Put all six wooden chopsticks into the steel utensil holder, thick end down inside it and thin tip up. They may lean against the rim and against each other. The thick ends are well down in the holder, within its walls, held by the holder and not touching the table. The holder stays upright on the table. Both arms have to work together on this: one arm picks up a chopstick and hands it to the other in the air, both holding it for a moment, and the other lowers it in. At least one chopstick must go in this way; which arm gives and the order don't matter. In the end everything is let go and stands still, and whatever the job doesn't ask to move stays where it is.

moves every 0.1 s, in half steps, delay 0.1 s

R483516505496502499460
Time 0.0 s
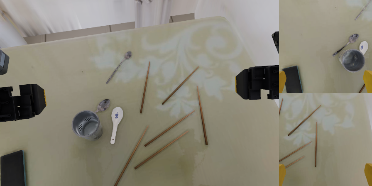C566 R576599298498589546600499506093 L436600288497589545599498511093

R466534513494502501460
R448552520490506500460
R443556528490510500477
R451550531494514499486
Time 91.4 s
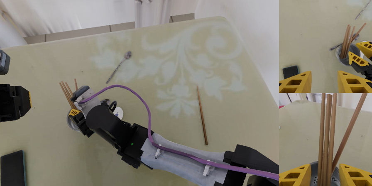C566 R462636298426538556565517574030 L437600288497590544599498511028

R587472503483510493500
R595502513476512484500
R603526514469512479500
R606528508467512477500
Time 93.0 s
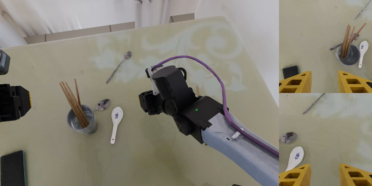C566 R514644309461579548590521538030 L437600288497590544599498511028

R578492494473500490500
R562492491477500490500
R559500487475498490500
R563510485470498487500
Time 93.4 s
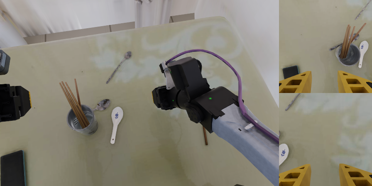C566 R525644311468584544593519530030 L437600288497590544599498511028

R578516490466500487500
R562510489471498490500
R559514483469498491500
R560518481467498491500
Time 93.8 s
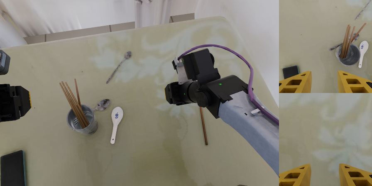C566 R536648313477590537596516523030 L437600288497590544599498511028

R569522486465502489500
R577534488464506486500
R571542483462504486500
R568544482462504486500
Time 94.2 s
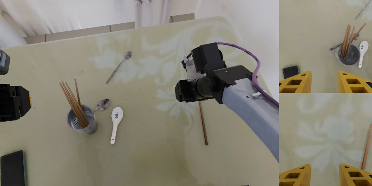C566 R546654315484595525598513514030 L437600288497590544599498511028

R566546482462506486500
R561540483466506485500
R553534482470504485500
R546526479474504488500
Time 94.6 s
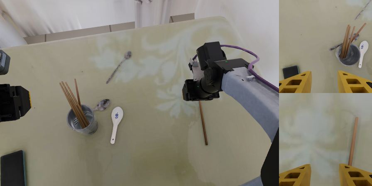C566 R555664316491599514599508507030 L437600288497590544599498511028

R536512479477500490500
R532506479479500493500
R527504480479500493500
R528504478479500495500
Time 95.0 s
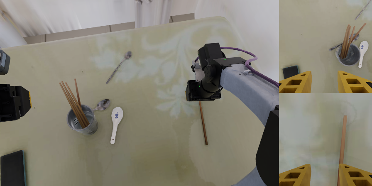C566 R558668317495599509600504504030 L437600288497590544599498511028

R526504476479500495500
R526502474479500495500
R524500475479500495500
R524502475479500495500
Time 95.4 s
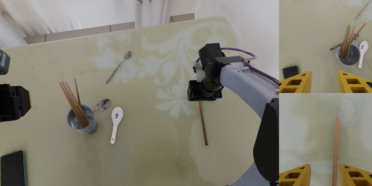C566 R560670318497600507600502502030 L437600288497590544599498511028

R522500475480500497500
R518496472482498497500
R514490472482498497500
R512488472484498500500
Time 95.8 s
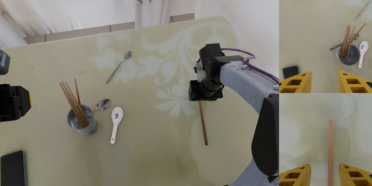C566 R562671318499600505600501501030 L437600288497590544599498511028

R510488473484498500500
R510488473484498500500
R508490473484498500500
R507496471484496500500
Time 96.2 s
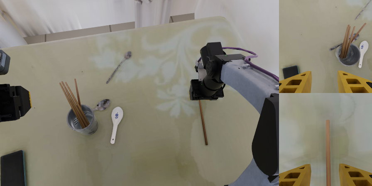C566 R563670318499600504600501501030 L437600288497590544599498511028

R503500470486498500500
R502502476488498500500
R500500484494500501500
R499500492
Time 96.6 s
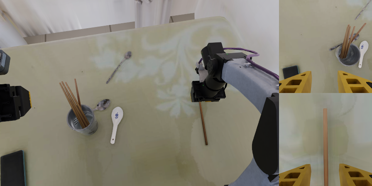C566 R563670315499600498600501503030 L437600288497590544599498511028

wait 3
R498508502
R499512504
R499518504
R499524506
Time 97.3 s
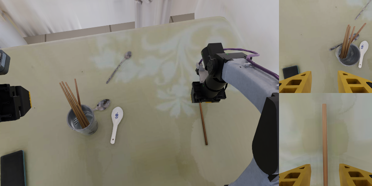C566 R564670314499600497600501502030 L437600288497590544599498511028

R499528508
R498528510
R498522510
R499516508
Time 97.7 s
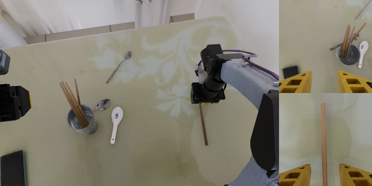C566 R564672314499600496600501502030 L437600288497590544599498511028

R499514506
R499514506
R499514506
R499512504
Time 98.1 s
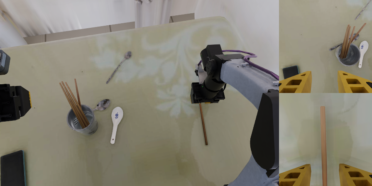C566 R564673315499600497600501502030 L437600288497590544599498511028

R499508504
R500506502
R500506498
R500506498500500500470
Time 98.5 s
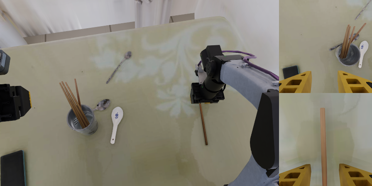C566 R564673315499600498600501502021 L437600288497590544599498511028

R500506498500500500470
R498506498498500500487
R499500496
hold
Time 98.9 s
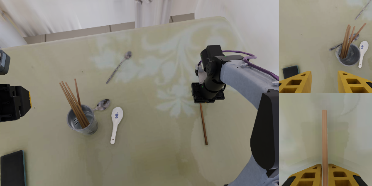C566 R564673315499600498600501502004 L437600288497590544599498511028

hold
R494474497500498502497
R490448498
R468414497509494507497
R448380494516490513497
R418354493529484521497
R428374497525486520497
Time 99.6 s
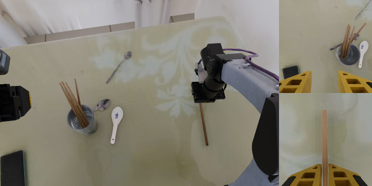C566 R560665315497600503600503506004 L437600288497590544599498511028

R416378491527486522497
R409386484526486526497
R392374479532482529497
R378358477537480534497
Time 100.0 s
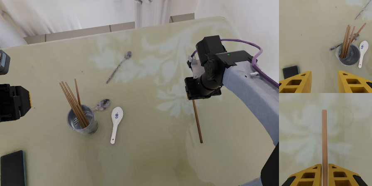C566 R547652314486598516598511517004 L437600288497590544599498511028

R380358477537482536497
R380366479535484538497
R379368485537484538497
R372360492541484539497
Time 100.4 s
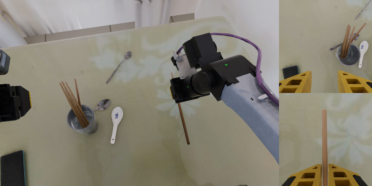C566 R531639309472593525593519531004 L437600288497590544599498511028

R404378505537490534497
R402368507541490537497
R396362506543490539497
R414374507537492534497
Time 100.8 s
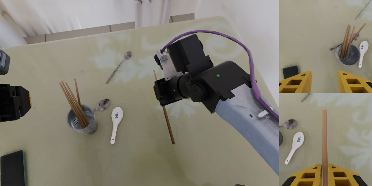C566 R518630308461587532588524541004 L437600288497590544599498511028

R400360505541490539497
R398350505544490541497
R417364503539492536497
R405352500543490539497
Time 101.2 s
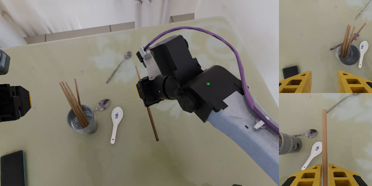C566 R503622306450578537581528551004 L437600288497590544599498511028

R400348503546490542497
R418360504541492539497
R405358502542490541497
R408374508542492541497
